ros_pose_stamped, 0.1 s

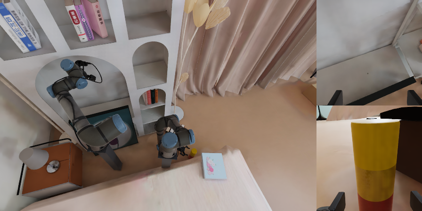R 222 -592 162, -25 -93 -26, -97 26 0, 88. L 373 375 1215, 46 1 -89, 2 -100 0, 88. Camera -476 -264 2142, 57 5 -82, 9 -100 0
right_pose: {position: {x: 0.2221, y: -0.5919, z: 0.1622}, orientation: {x: 0.482, y: -0.630, z: 0.371, w: 0.482}}
right_gripper: {position: 0.0876}
left_pose: {position: {x: 0.3727, y: 0.3751, z: 1.2155}, orientation: {x: -0.971, y: -0.011, z: -0.239, w: 0.003}}
left_gripper: {position: 0.0876}

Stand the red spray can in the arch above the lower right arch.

right_pose: {position: {x: 0.2181, y: -0.6070, z: 0.1569}, orientation: {x: 0.482, y: -0.630, z: 0.370, w: 0.483}}
